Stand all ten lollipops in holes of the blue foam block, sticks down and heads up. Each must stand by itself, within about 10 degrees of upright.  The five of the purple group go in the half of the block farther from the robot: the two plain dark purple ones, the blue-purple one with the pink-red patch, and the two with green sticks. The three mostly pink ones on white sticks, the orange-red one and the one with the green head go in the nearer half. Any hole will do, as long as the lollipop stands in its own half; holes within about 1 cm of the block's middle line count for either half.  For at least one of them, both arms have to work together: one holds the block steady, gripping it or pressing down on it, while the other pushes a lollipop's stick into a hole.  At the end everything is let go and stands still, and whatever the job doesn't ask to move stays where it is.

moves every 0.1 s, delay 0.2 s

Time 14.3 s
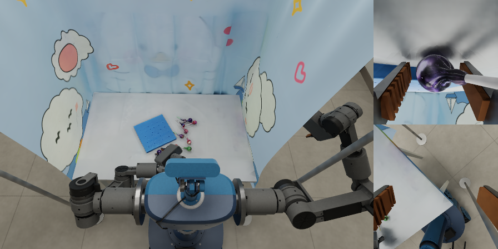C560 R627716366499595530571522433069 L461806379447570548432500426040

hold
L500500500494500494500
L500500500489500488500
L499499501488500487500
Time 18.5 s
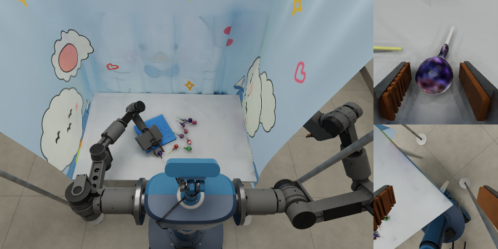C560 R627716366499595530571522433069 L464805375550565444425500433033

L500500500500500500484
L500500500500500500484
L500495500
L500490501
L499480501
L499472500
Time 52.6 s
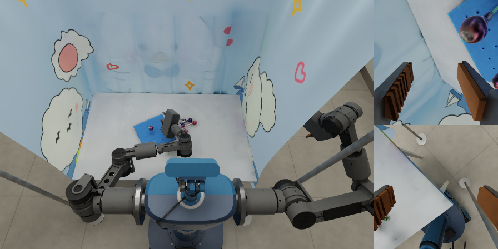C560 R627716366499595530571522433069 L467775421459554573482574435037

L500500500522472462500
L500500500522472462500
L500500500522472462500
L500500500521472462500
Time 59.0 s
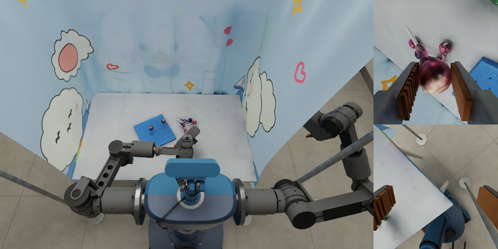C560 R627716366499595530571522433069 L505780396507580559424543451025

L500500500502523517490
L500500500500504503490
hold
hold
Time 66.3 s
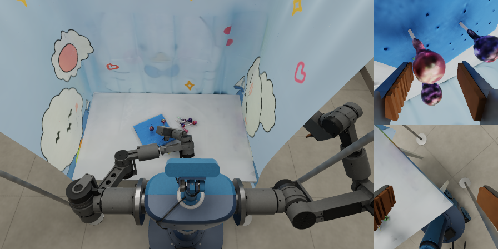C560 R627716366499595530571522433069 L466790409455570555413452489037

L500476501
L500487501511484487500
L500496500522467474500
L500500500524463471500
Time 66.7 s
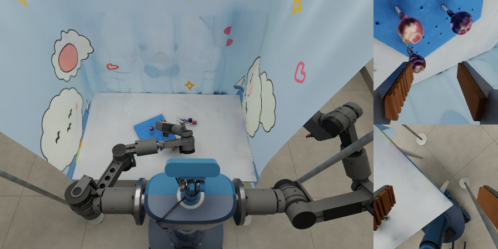C560 R627716366499595530571522433069 L467779409455570555411457483037

L500500500523464471500
L500500500523464471500
L499500500524463471500
L500500500524464471500
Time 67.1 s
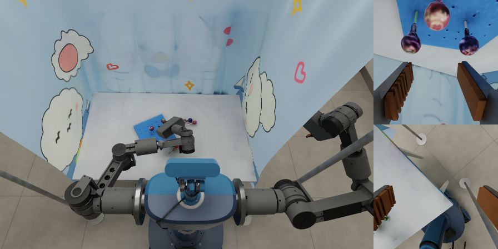C560 R627716366499595530571522433069 L466778409455570555431512429037

L500500500523464471500
L500500500523463471500
L500500500523463472500
L500500500524464472500
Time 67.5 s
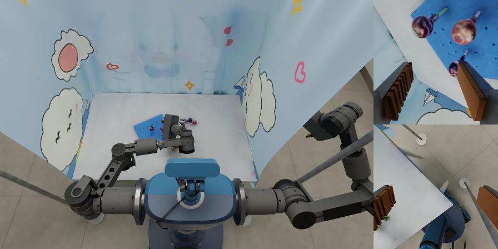C560 R627716366499595530571522433069 L466778409455570555495560420037

L500500500524464471500
L500499500524464471500
L500500500523463471500
L500500500512480484500
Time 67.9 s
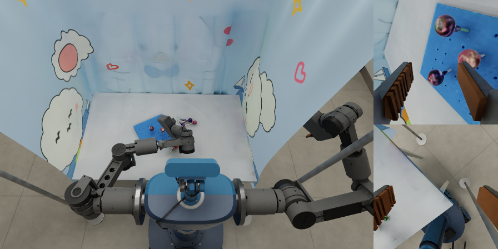C560 R627716366499595530571522433069 L466778409455570556563569463037

L500500500502497498500
hold
hold
hold
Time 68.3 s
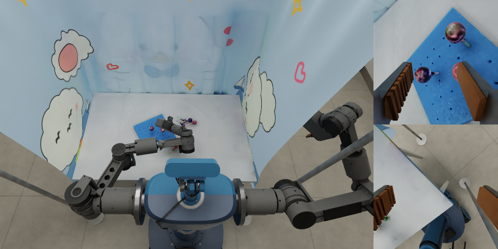C560 R627716366499595530571522433069 L466778409455570555581558492037

hold
L499500500489517513500
L499500500479533526500
L500500500477536529500
L500500500476537529500
L500500500476536529500
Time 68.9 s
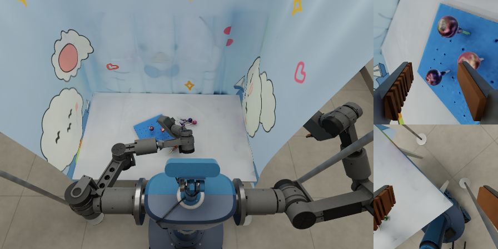C560 R627716366499595530571522433069 L466778409455570556554571454037

L500500500477536529500
L501500500477537528500
L500500500476537529500
L499500500476536529500
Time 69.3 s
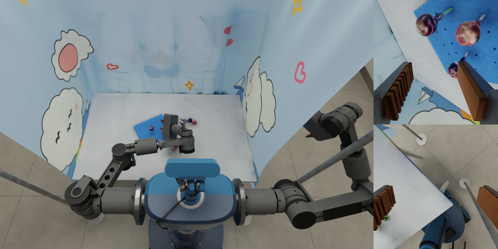C560 R627716366499595530571522433069 L466778409455570556484555418037

L500500500477536529500
L501500500477537529500
L500500500476537529500
L500500500476536529500
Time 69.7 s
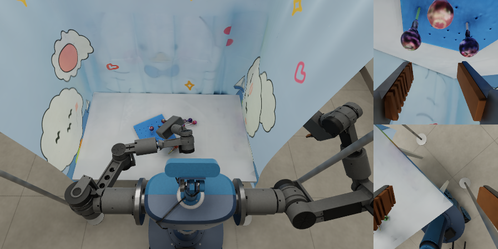C560 R627716366499595530571522433069 L466778410455570556424503435037

L500500500477536529500
L500500500487520515500
L500500500498503502500
hold
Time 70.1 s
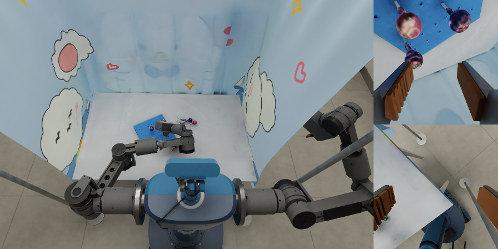C560 R627716366499595530571522433069 L466778409455570555412454488037

hold
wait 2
L502503500499501499500
L506509500497505497500
L511516497495509493500
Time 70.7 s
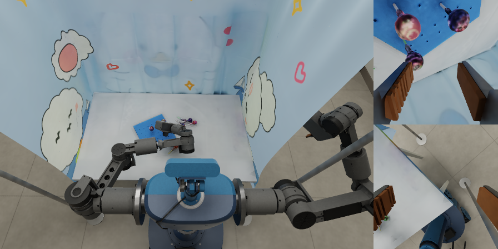C560 R627716366499595530571522433069 L466778409456570555412453489037

L516522493493512490500
L519524488492514488500
L520525480491515486500
L520522472490515486500
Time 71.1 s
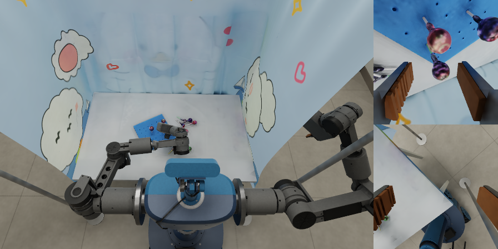C560 R627716366499595530571522433069 L473786407473579555407464506037

L520518467490515486500
L517514464491513487500
L513509465492510488500
L509505472494507491500
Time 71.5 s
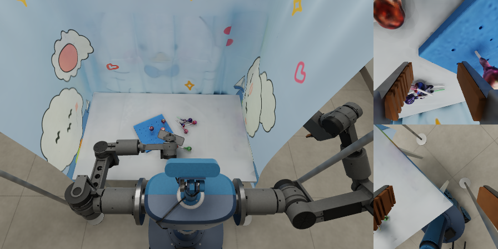C560 R627716366499595530571522433069 L482794394502589545406487531037

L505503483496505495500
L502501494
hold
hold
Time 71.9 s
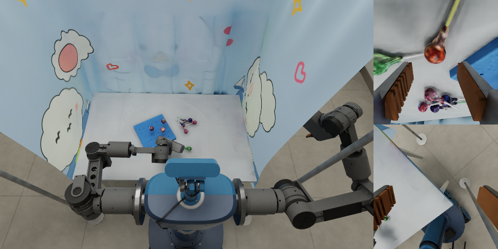C560 R627716366499595530571522433069 L485796384516591537409500541037

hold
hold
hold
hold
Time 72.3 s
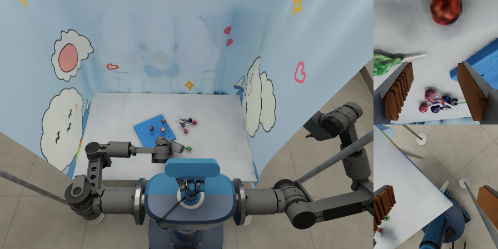C560 R627716366499595530571522433069 L485797384517591537409500541037

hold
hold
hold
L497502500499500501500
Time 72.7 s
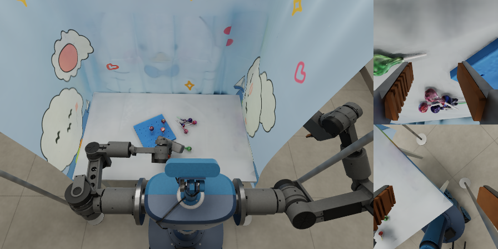C560 R627716366499595530571522433069 L485797384517591537409500541037

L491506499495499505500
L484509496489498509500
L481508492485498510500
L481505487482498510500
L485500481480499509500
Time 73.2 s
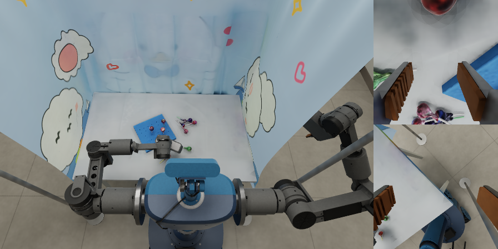C560 R627716366499595530571522433069 L480800383508596526408496540037

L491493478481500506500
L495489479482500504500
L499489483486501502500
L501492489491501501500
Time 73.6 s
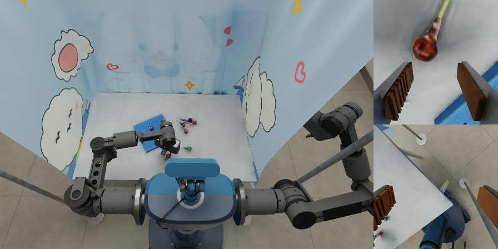C560 R627716366499595530571522433069 L474799375496600498409497540037

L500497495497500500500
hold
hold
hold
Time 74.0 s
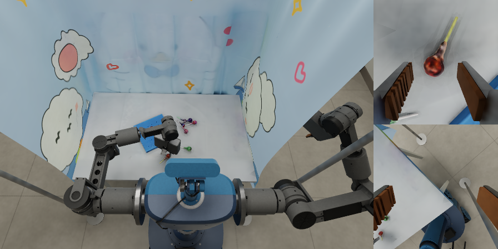C560 R627716366499595530571522433069 L474796371494599487409500542037

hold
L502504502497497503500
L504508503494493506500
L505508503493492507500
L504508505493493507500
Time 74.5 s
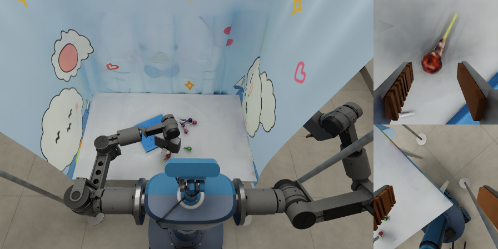C560 R627716366499595530571522433069 L475797372492598484407498538037

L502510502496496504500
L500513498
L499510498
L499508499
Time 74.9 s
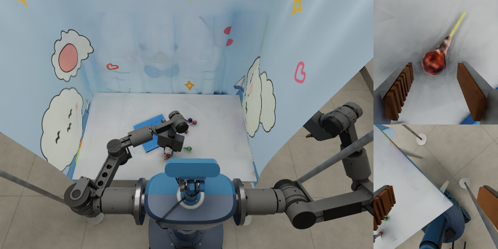C560 R627716366499595530571522433069 L476801373486596476405494531037

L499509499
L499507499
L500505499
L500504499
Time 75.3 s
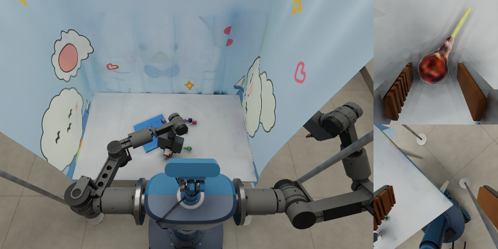C560 R627716366499595530571522433069 L475804372486596476405494531037

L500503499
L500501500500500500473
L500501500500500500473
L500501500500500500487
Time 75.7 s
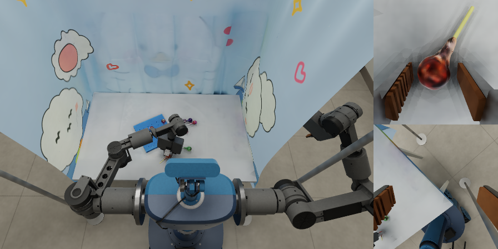C560 R627716366499595530571522433069 L475806372486596476405494531030

L500500500500500500487
L500500500500500500487
L500495500
L500491501
L500481501
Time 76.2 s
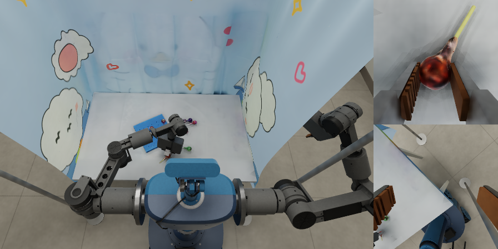C560 R627716366499595530571522433069 L475806372486596476405494531023

L500472500
L500469500
L500469500
L500483500
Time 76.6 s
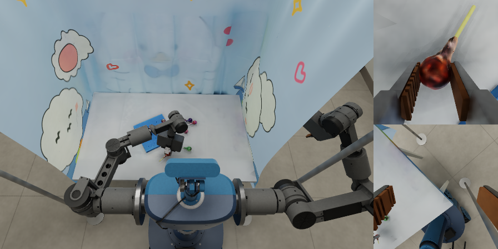C560 R627716366499595530571522433069 L475797372486596475405494531023

L500496500
hold
hold
L500500506505497499490
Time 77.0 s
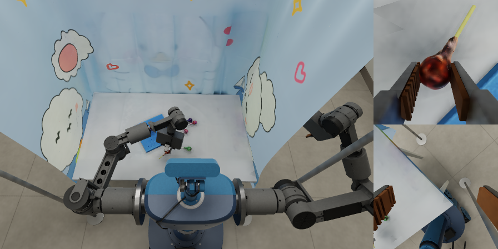C560 R627716366499595530571522433069 L475791372486596476405494531023

L501499512509494498490
L500498514510493498490
L500498512510493498490
L500498512510493497490
L501498512510493498490
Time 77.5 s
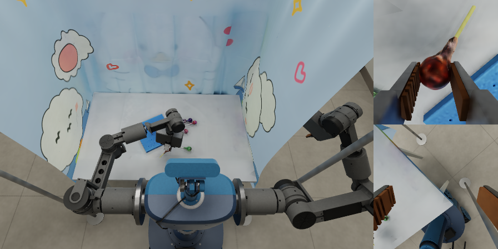C560 R627716366499595530571522433069 L476790376490599486403493521023

L500498512510492498490
L501499511510493498490
L500499512510493498490
L501500510510493498490
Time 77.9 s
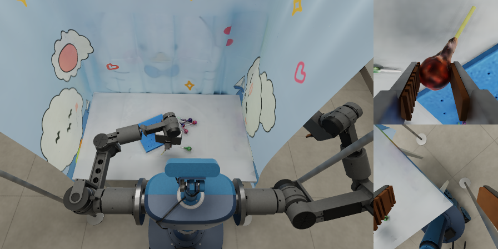C560 R627716366499595530571522433069 L476790381494600501401494509023

L501499511510493498490
L500499512510493498490
L500498512510493498490
L501498511510493498490
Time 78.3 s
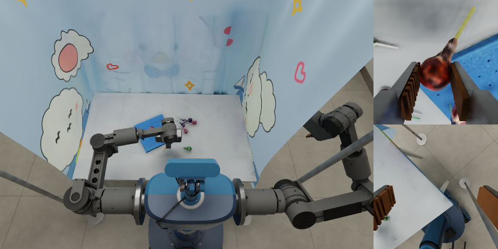C560 R627716366499595530571522433069 L476789386496599516400497497023

L501498511510493498490
L500498511509494498490
L500499507506496499490
L500499506505496499490
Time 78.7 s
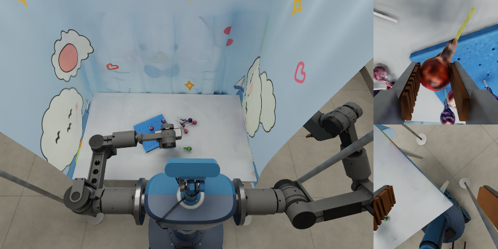C560 R627716366499595530571522433069 L477788391497595530401501485023

L500499507506495498490
L500499507507496499490
L501499506508495499490
L502499505509493498490
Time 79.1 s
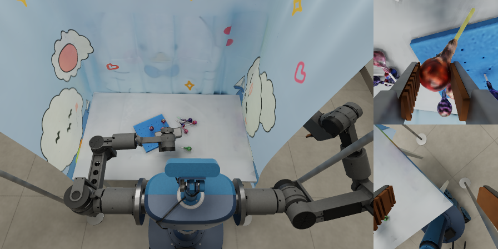C560 R627716366499595530571522433069 L477788394497592538402505479023

L502499504510493498490
L501499503510493498490
L501499502510493498490
L500500502510493498490
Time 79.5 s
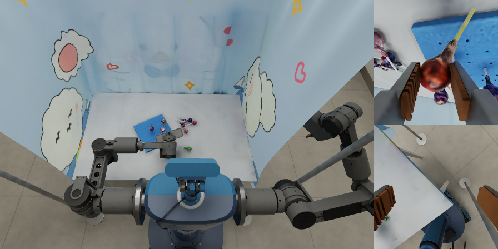C560 R627716366499595530571522433069 L477787397494586550406512469023

L500500503510493498490
L500499503510493498490
L500499503510493498490
L500500503509493498490
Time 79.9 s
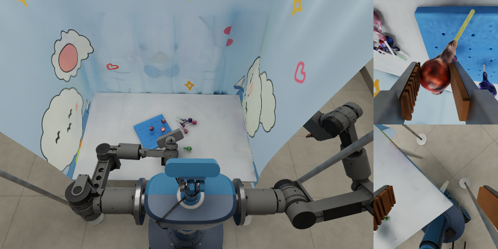C560 R627716366499595530571522433069 L477787398491578562410520462023

L501500502509493498490
L501499502510493498490
L500499502506496499490
L500500501505496499490
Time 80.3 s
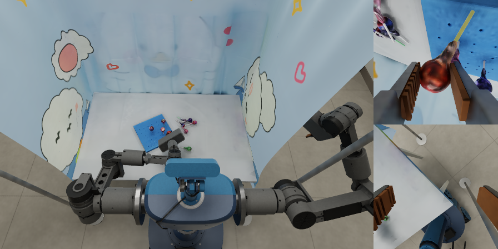C560 R627716366499595530571522433069 L477786400486568572415529455023

L500499502508494498490
L501500501506496499490
L501500501506496499490
L500499502508494498490
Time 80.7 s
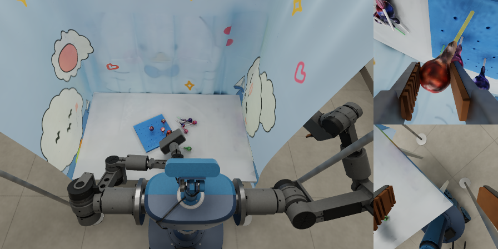C560 R627716366499595530571522433069 L477786400482561577419535453023

L500500501506495499490
L501500501506495499490
L500499502508494498490
L500499501505496499490
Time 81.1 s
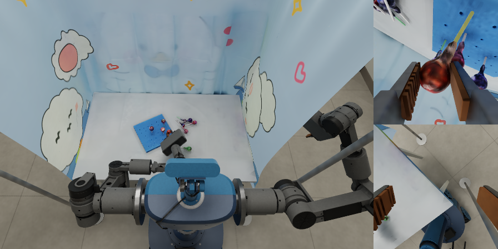C560 R627716366499595530571522433069 L477786401477554581424541450023

L501500501505496499490
L501499502507495499490
L501500501506496499490
L501500500503498499490
